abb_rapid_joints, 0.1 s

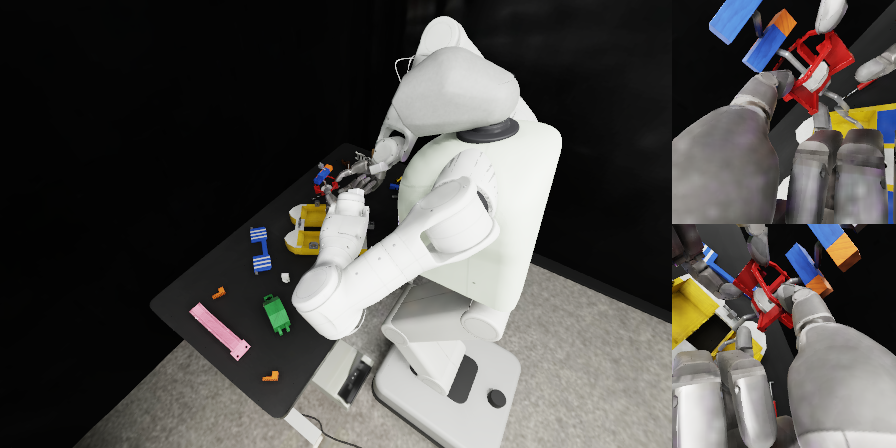R joints 137 -21 -68 123 94 -10 21, 401 -37 243, 52 83 -18, 10 15 98, 42, tips -50 -70 199, -47 -123 200, -24 -79 96, -4 -83 91, 16 -88 80. L joints 61 -50 7 119 58 -41 23, 418 11 234, 68 -73 5, -9 -15 -98, 30, tips -45 75 197, -45 115 197, -25 76 100, -5 79 94, 14 83 85. Camera -22 656 935, 36 -57 -74, -84 -54 0
T_ROB_R: MoveAbsJ [136.5,-21.0,-67.8,123.4,94.0,-9.7,21.4], vmax, fine, tool0;
T_ROB_R: g_MoveTo 42.3;
T_ROB_R: Set_thumb [-49.9,-70.3,199.1];
T_ROB_R: Set_index [-47.2,-123.1,199.8];
T_ROB_R: Set_middle [-23.9,-78.6,96.1];
T_ROB_R: Set_ring [-4.3,-82.6,90.6];
T_ROB_R: Set_little [16.4,-88.1,79.7];
T_ROB_L: MoveAbsJ [60.8,-49.7,7.2,118.7,57.8,-40.8,22.6], vmax, fine, tool0;
T_ROB_L: g_MoveTo 30.5;
T_ROB_L: Set_thumb [-44.7,75.1,197.0];
T_ROB_L: Set_index [-44.6,115.2,197.5];
T_ROB_L: Set_middle [-24.9,76.5,99.5];
T_ROB_L: Set_ring [-4.8,78.7,94.1];
T_ROB_L: Set_little [14.1,82.5,84.6];

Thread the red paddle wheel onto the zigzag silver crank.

T_ROB_R: MoveAbsJ [136.7,-21.1,-67.8,124.1,94.2,-9.7,21.9], vmax, fine, tool0;
T_ROB_R: g_MoveTo 45.8;
T_ROB_R: Set_thumb [-49.5,-70.9,198.9];
T_ROB_R: Set_index [-47.0,-122.5,199.7];
T_ROB_R: Set_ring [-4.3,-82.5,90.7];
T_ROB_R: Set_little [16.3,-88.2,79.6];
T_ROB_L: g_MoveTo 15.1;
T_ROB_L: Set_thumb [-44.7,74.9,197.1];
